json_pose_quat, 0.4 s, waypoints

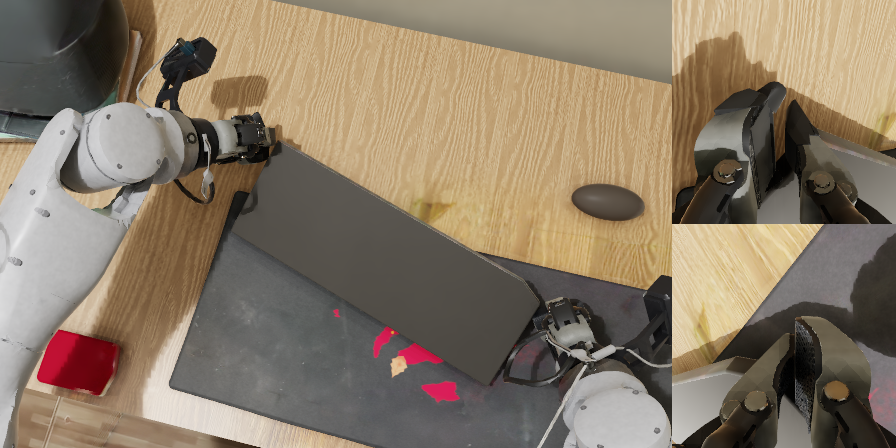R 417 -177 58, 67 14 -73, -56 -55 -62, 0. L 544 211 60, 50 -47 -73, 17 -77 61, 0. Camera 223 44 873, 27 7 -96, 23 -97 0
{"right": {"position": [0.417, -0.177, 0.058], "rotation": [0.229, -0.832, 0.414, -0.289], "gripper": 0.000}, "left": {"position": [0.544, 0.211, 0.060], "rotation": [0.295, 0.915, 0.163, 0.222], "gripper": 0.000}}

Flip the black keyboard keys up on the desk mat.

{"right": {"position": [0.467, -0.161, 0.090], "rotation": [0.258, -0.871, 0.349, -0.230]}, "left": {"position": [0.524, 0.220, 0.088], "rotation": [0.272, 0.911, 0.235, 0.200]}}
